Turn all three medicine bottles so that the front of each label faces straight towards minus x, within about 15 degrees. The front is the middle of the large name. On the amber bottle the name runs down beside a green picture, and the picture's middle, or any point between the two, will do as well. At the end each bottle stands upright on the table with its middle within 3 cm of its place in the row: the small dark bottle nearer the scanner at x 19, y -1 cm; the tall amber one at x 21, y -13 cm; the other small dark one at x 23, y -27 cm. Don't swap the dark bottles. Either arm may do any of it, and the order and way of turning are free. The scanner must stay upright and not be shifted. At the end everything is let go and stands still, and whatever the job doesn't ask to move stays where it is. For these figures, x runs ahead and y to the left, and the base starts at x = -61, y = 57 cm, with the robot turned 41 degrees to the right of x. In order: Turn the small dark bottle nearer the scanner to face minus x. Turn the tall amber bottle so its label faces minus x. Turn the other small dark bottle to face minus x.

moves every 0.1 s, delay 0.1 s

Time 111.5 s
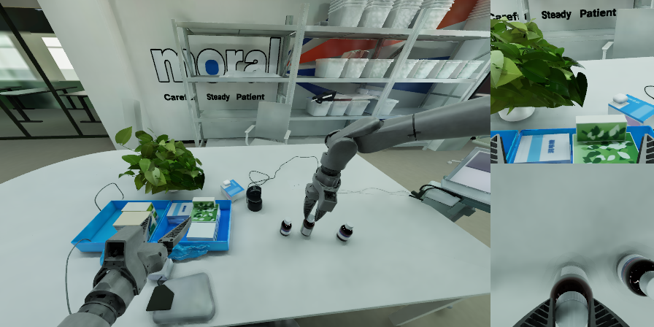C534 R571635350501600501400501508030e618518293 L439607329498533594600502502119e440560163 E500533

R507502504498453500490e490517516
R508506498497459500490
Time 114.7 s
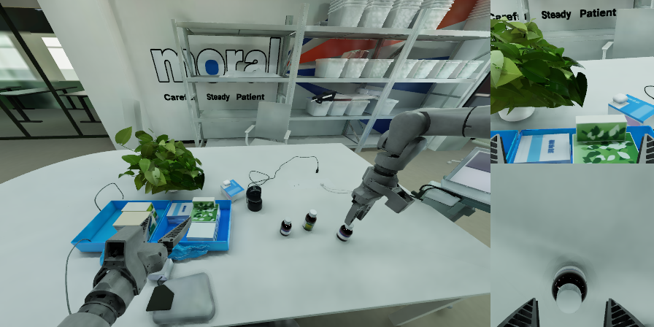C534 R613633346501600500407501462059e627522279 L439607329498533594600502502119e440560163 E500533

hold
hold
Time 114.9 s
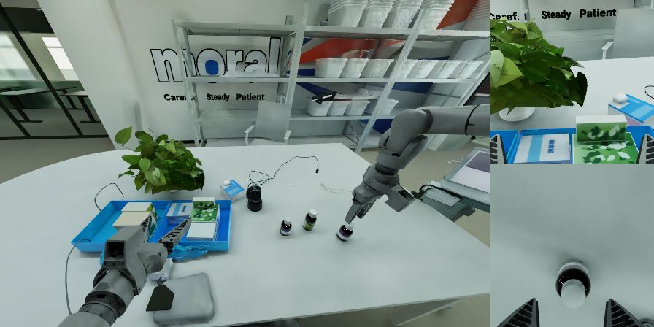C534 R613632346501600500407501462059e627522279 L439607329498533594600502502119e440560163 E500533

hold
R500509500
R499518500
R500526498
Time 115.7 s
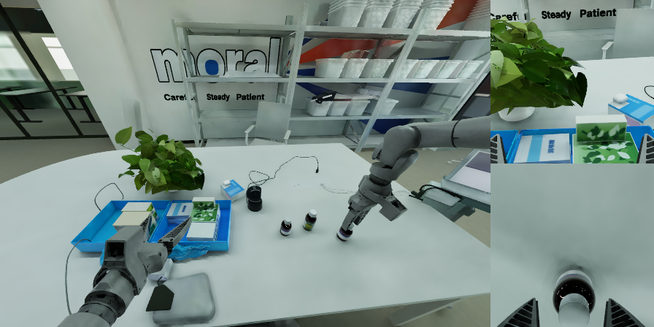C534 R613643346501600500407501462059e626523281 L439607329498533594600502502119e440560163 E500533

R499504497499501501460
R500502498499500500476
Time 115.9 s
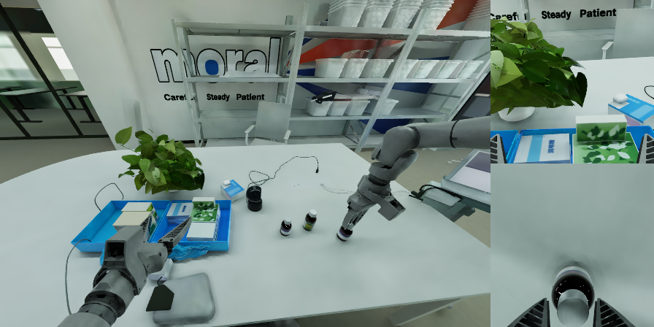C534 R613644347500600500407500462034e626523281 L439607329498533594600502502119e440560163 E500533

R500502498499500500489
R500502498500500500489
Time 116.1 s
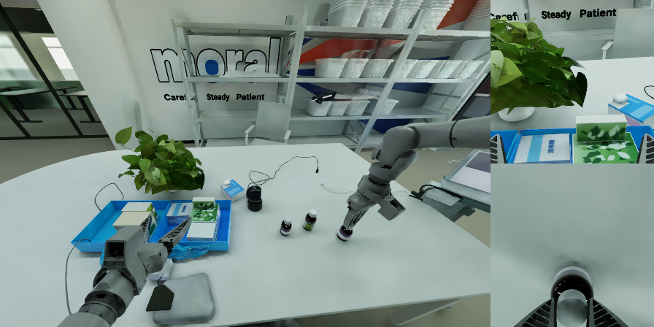C534 R613644347500600500407500462027e626523281 L439607329498533594600502502119e440560163 E500533

R500502498500500500489
R500496498
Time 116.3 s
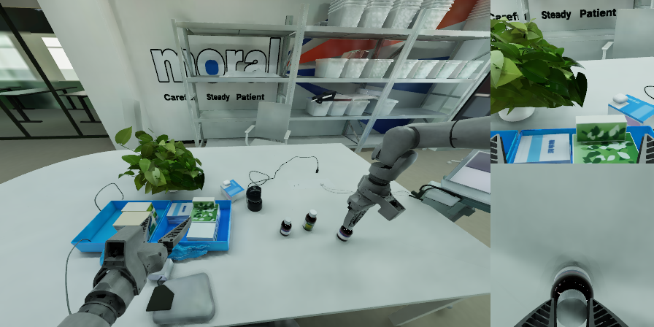C534 R613644347500600501407500463027e626523281 L439607329498533594600502502119e440560163 E500533

R500490498
R501491499
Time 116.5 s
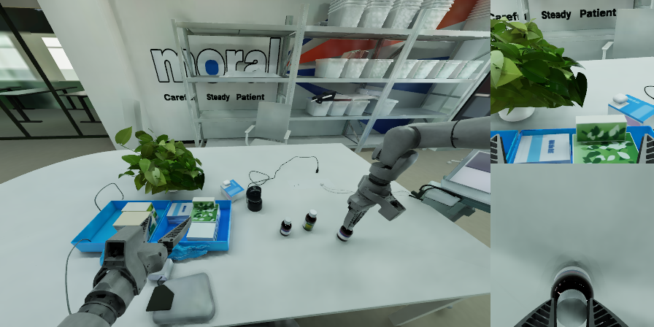C534 R613642346500600500407500462027e627522281 L439607329498533594600502502119e440560163 E500533

R500496500e499493502
Re498494503
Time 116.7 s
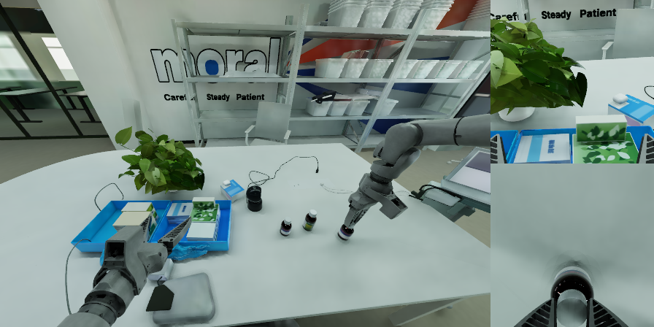C534 R613642345501600499407500463027e626521281 L439607329498533594600502502119e440560163 E500533

R498497504
R498498502
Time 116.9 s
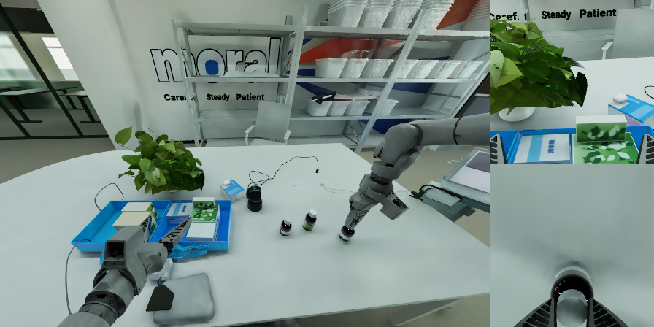C534 R613641346501600500407501462027e626521281 L439607329498533594600502502119e440560163 E500533

hold
hold
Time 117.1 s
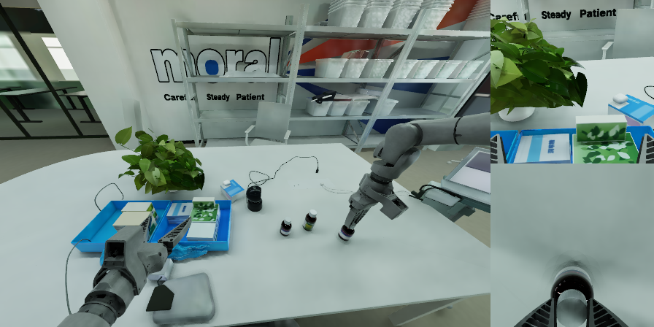C534 R613641346500600500407500463027e626520281 L439607329498533594600502502119e440560163 E500533

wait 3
R500500502500494499490
R501500503500488499490
R499500508500473500490
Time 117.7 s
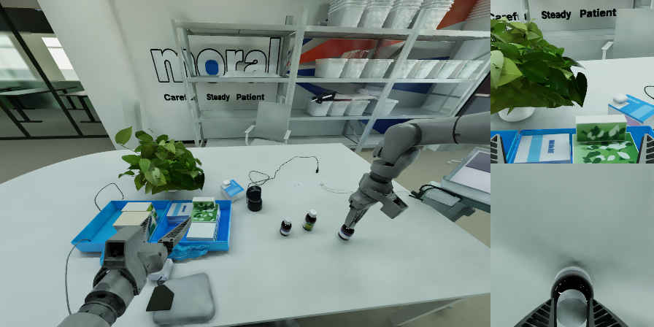C534 R613641347501600500411501455027e626520281 L439607329498533594600502502119e440560163 E500533

R498499513500461501490
R495497515499455501490
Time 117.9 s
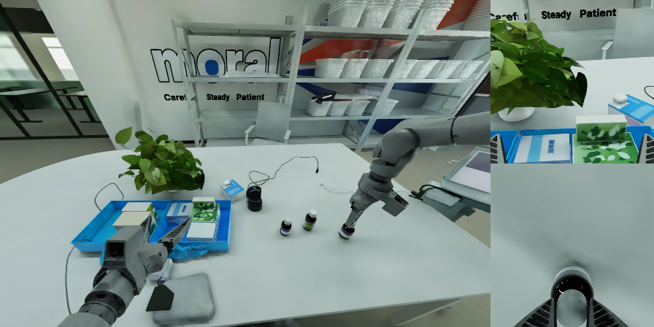C534 R614641348501600500421501439027e626518281 L439607329498533594600502502119e440560163 E500533

R494496516500453501490
R495497517500453501490
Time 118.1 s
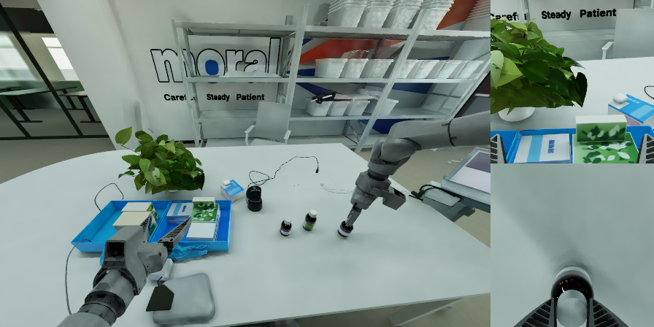C534 R614641352501600500453501412027e625515282 L439607329498533594600502502119e440560163 E500533

R495497516500453501490e500501500
R498498516500454500490e500506502
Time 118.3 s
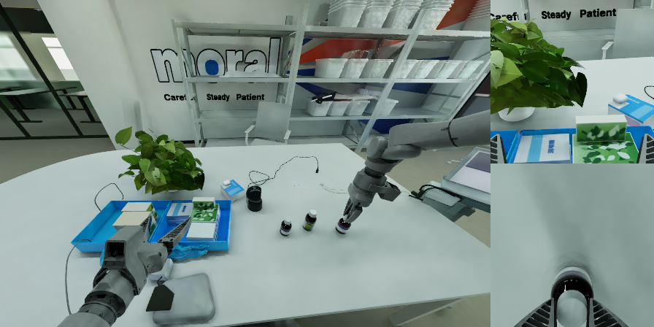C534 R613640356501600501486501401027e625514282 L439607329498533594600502502119e440560163 E500533

R497503511499455501490
R498506510499454501490
